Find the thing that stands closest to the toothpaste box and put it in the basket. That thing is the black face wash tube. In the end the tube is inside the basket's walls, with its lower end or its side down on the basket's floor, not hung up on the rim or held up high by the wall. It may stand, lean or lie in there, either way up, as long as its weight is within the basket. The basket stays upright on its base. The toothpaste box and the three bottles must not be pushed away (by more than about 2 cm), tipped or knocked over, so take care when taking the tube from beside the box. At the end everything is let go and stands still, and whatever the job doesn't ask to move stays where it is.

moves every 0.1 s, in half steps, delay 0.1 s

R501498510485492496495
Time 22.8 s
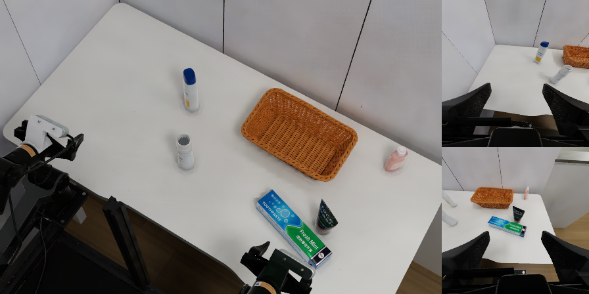C562 R539856366544554572586498449100 L403856450538552577590498457100

R503496522473484493495
R509492541454472490492
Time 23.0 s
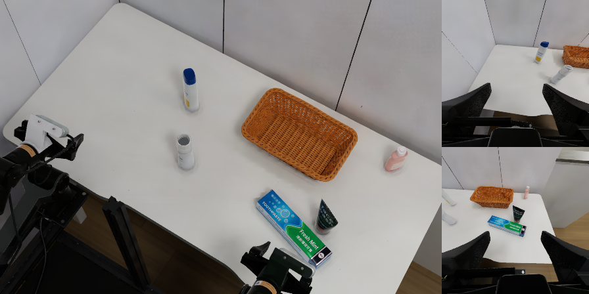C562 R539856367543556571587495450097 L403856450538552577590498457100

R516490556442462489494
R530498571441450494492
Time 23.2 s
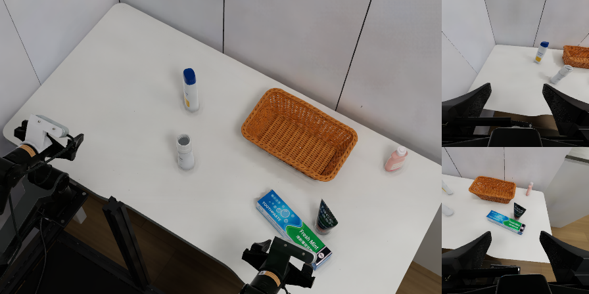C562 R540856370539565565590487458092 L403856450538552577590498457100

R539504580441444498495
R556522587448436505492
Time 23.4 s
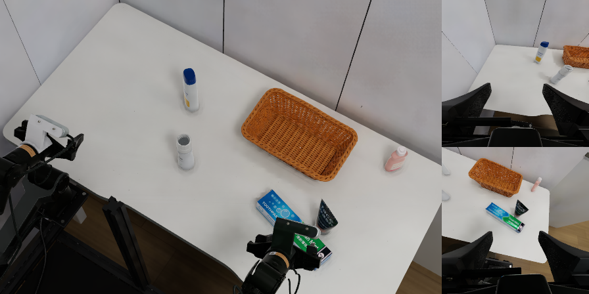C562 R542856376532576557594479474087 L403856450538552577590498457100

R571534592455432510494
R586556589466430515492
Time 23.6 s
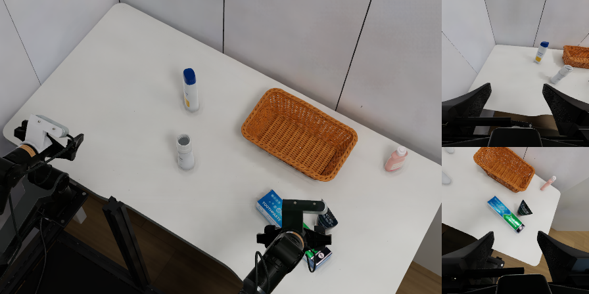C562 R547858383521585548598479494082 L403856450538552577590498457100

R596572586474432520495
R600590573487436522493
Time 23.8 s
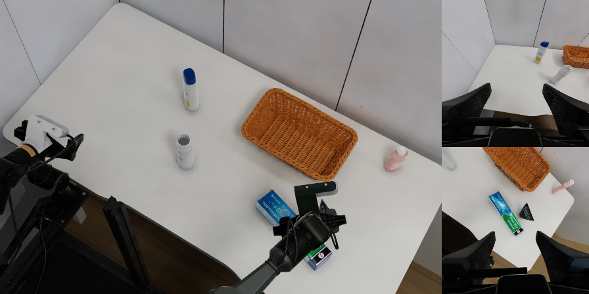C562 R554863390507591541598485515077 L403856450538552577590498457100

R601600565497442523494
R585590545504454518500
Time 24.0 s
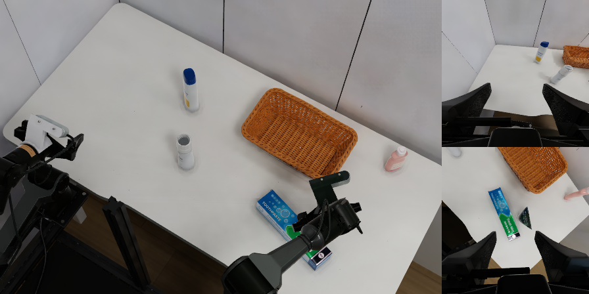C562 R563871396493593536594495533073 L403856450538552577590498457100

R569578533508464515500
R541544519507478507500
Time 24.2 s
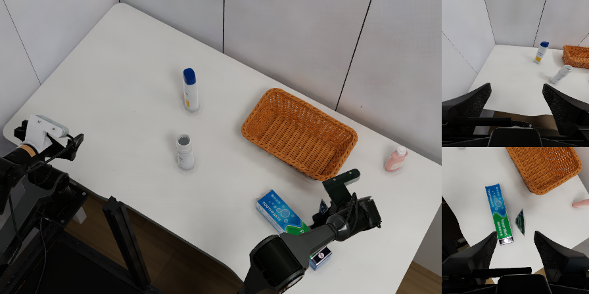C562 R569880399482592534589500545071 L403856450538552577590498457100

R521520509506490503500
R507504505
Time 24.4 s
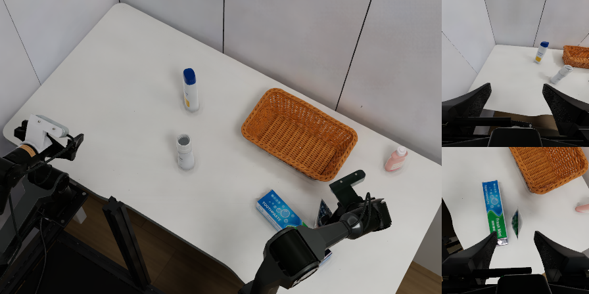C562 R573883401478591535587501550071 L403856450538552577590498457100

R504500503
R504500503
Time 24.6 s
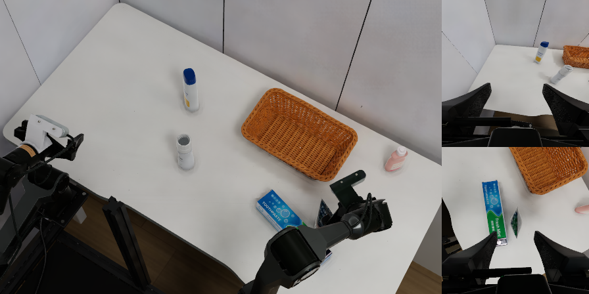C562 R573884401478591535586501551071 L403856450538552577590498457100

R504500503
R504500501
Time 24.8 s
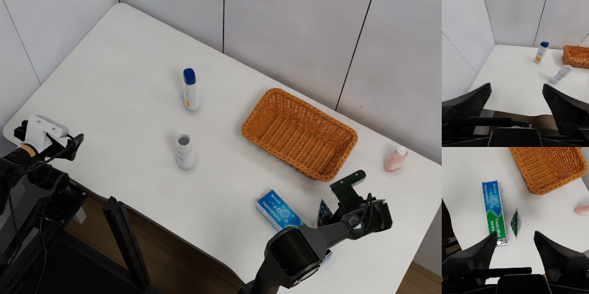C562 R573884401478591536586501551071 L403856450538552577590498457100

hold
hold
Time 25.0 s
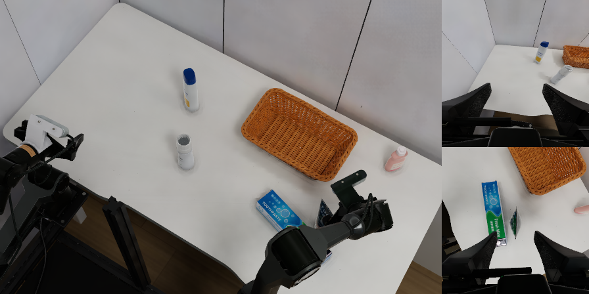C562 R573884401478591536586501551071 L403856450538552577590498457100

hold
hold
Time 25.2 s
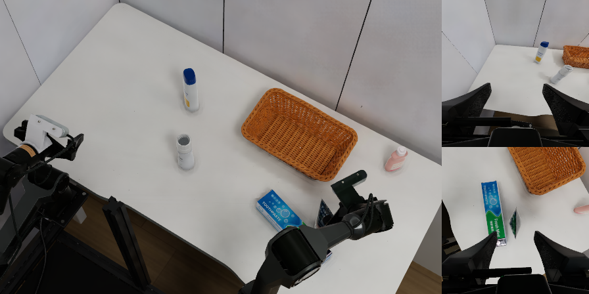C562 R573884401478591536586501550071 L403856450538552577590498457100

R495524509500500500492
R492548515498500500492
R485572522498500500486
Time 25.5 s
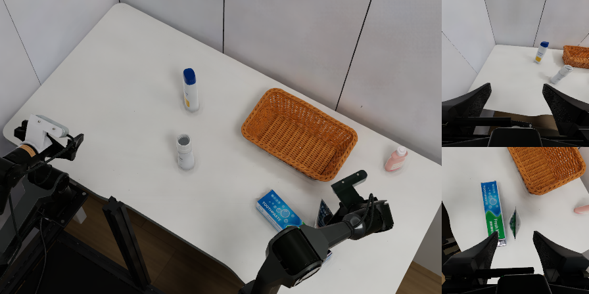C562 R574885402478591536587501550065 L403856450538552577590498457100

R479586525498500500489
R478572519500500502495
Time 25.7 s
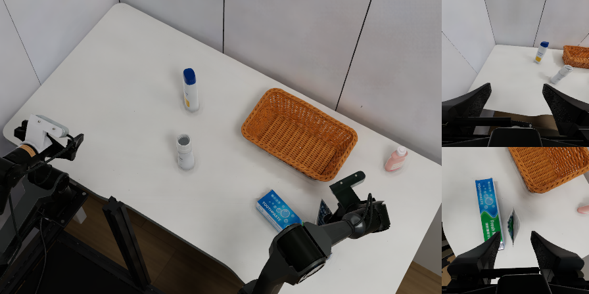C562 R573891404479591536587500550056 L403856450538552577590498457100

R482554515
R487530508500500500460
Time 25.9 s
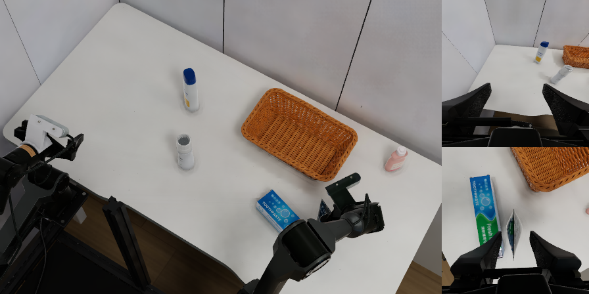C562 R572897405479591537587501549053 L403856450538552577590498457100

R490516503498500500460
R490508499498498500463
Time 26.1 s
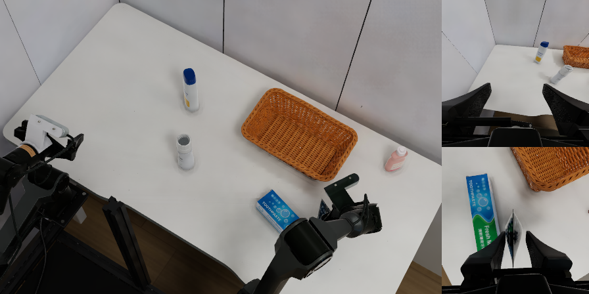C562 R572899406479590537587500549033 L403856450538552577590498457100

R492506497498498500473
R492506497498498500473
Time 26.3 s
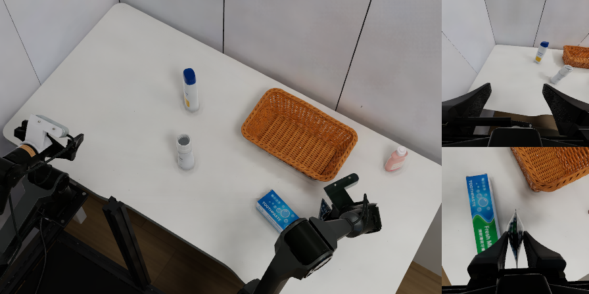C562 R572899406479590537587500549028 L403856450538552577590498457100

R492506497498498500473
R492486497
R492466497
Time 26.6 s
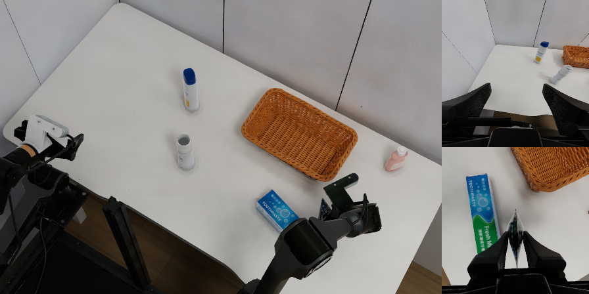C562 R572899407479590537587500549028 L403856450538552577590498457100

R492434499498502502490
R495402505500504500490
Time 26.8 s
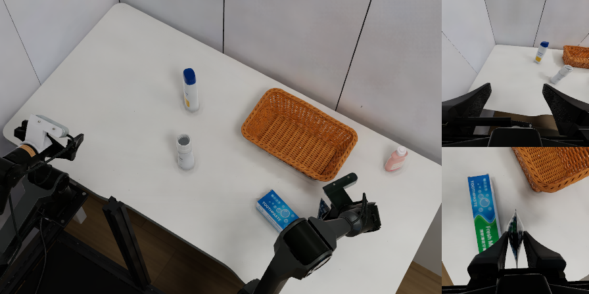C562 R571898406478591536587501550028 L403856450538552577590498457100

R500400514502506498490
R500414516502506498490
